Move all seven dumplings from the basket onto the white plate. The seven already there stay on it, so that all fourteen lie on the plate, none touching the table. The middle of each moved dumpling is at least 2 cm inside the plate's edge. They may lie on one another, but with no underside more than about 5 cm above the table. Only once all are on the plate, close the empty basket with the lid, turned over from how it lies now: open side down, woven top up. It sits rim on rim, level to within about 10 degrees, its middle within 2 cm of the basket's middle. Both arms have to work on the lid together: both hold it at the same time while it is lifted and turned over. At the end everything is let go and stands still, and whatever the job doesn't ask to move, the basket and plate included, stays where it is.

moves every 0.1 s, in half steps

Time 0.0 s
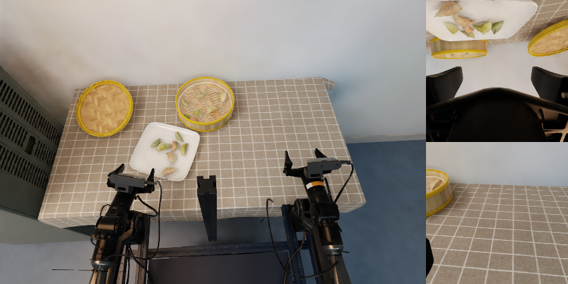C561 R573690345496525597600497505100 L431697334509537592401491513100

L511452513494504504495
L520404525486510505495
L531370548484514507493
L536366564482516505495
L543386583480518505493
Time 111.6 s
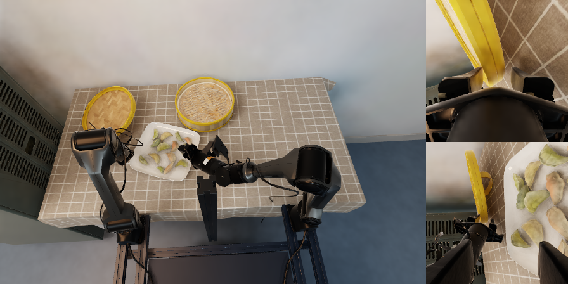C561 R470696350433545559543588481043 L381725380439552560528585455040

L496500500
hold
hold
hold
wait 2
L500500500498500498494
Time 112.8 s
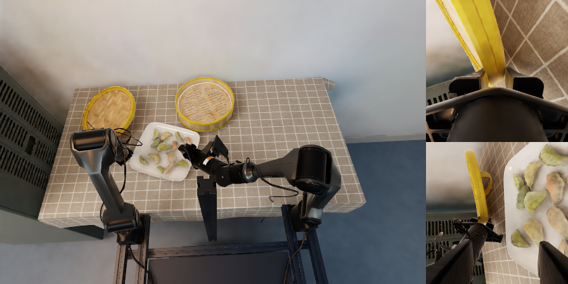C561 R470696350433545559543588481043 L380725380439552560528585455023

L502500498500500498488
L502500498500500498494
L502500498500500498494
L502500498500500498494
L502500500500500498504
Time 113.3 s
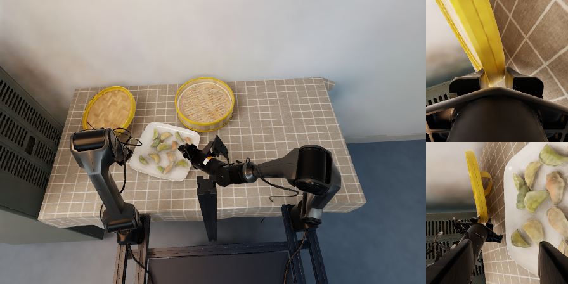C561 R470696350433545559543588481043 L380724380439552560528584455022

hold
hold
hold
L499502490500504500500
L495502482500510500500
L492502469500516500500
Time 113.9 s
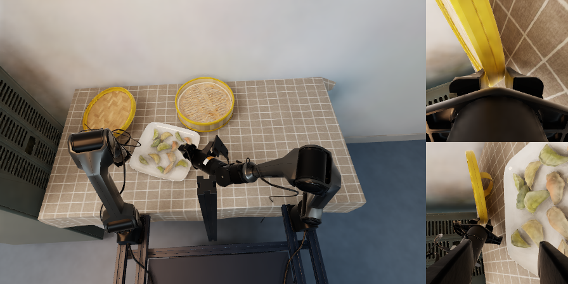C561 R470696350433545559543588481043 L380724379442553562526584453022

L490502461500520500500
L487504453500524500500
L485504451500528500500
L485502451500532498500
L489502453500532498500
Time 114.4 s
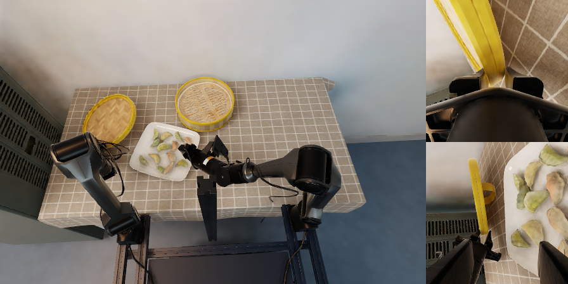C561 R470696350433545559543588481043 L376724369455554572517584448022

R479504513 L493502459500534498500
R460510523500502502500 L494502464500534500500
R444512530 L494502470500534500500
R441514538 L498502474500536500500
R441514542 L497502482502536498500
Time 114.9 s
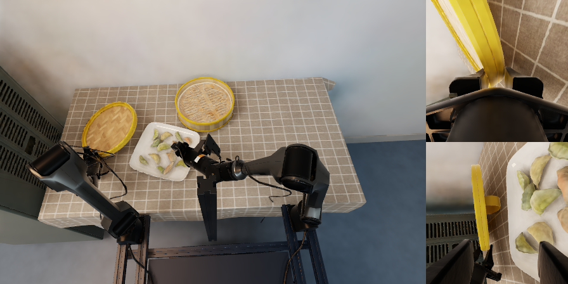C561 R462698354433545559542588480043 L374724361473554579505583445022

R441512542 L497502490502536500500
R441514540502502500500 L498502496502536500500
R441512540 L498500500502538500500
R443514542 L500498504504538500500
R443514542 L499498508504538500500
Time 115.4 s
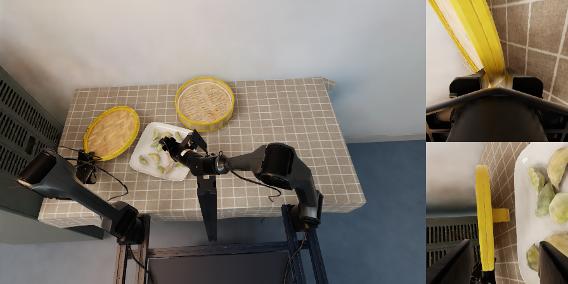C561 R450702361433545560542589481043 L372725360492555583492583445022

R443514544 L501498512504538500500
R443514542500502502500 L503496516504538500500
R443514542 L507496516504534500500
R445514543 L509496517504532498500
R445514543 L509498515504528498500
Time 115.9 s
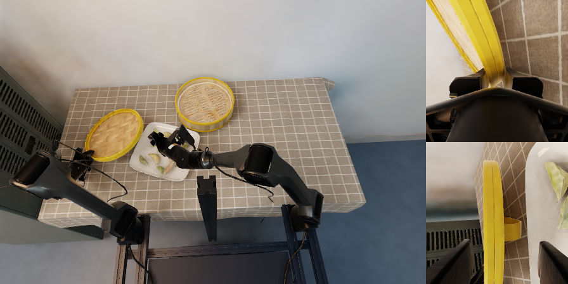C561 R438705368434544560541589480043 L370725362510555583480583447022

R445514543 L509496515506524498500
R464510530 L511496511506516496500
R483506519 L512496507506510496500
R493500512 L510496507506506496500
R495496510 L508496507506506498500
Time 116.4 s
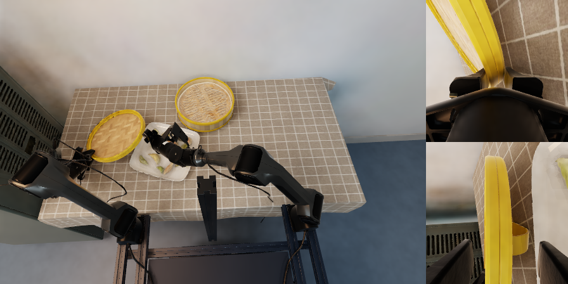C561 R432707372434545560542589480043 L371725362516555582476583449022

R497496510 L508496507506504498500
R497498510 L508496507506504498500
R499498508 L506494506504504498500
R500500504 L504494504
L502494504
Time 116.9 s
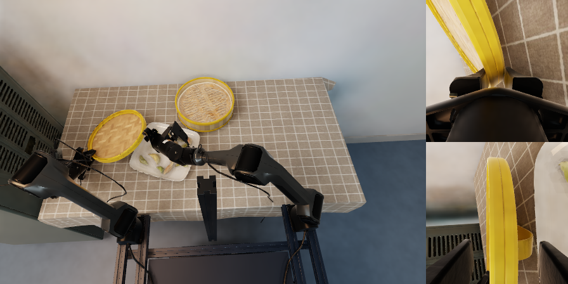C561 R432707373434545560542589480043 L372725363518554582476583450022

L500494504
L498494504
L498496504
L498496502
hold
hold
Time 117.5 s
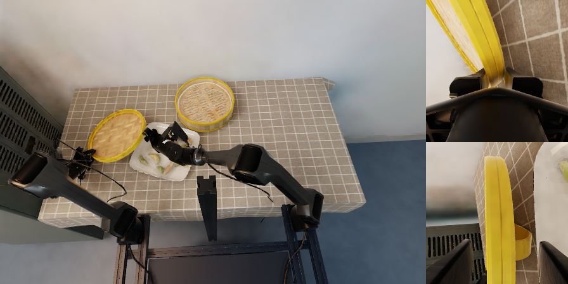C561 R432707373434545560541589480043 L372725363518554582476584451022

R491502515504500500500 L498502500
R484506533510498499500 L498506500
R479508545512496497500 L498506500
R479510549514494495500 L498504502
R479510543512494497500 L498502502
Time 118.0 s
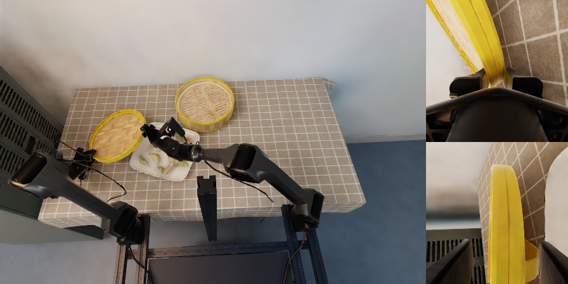C561 R428709380433541562541590485043 L372726363519554582476584451022

R480512535508496497500
R480512525506498496500
R479514519
R479514517
R481516519
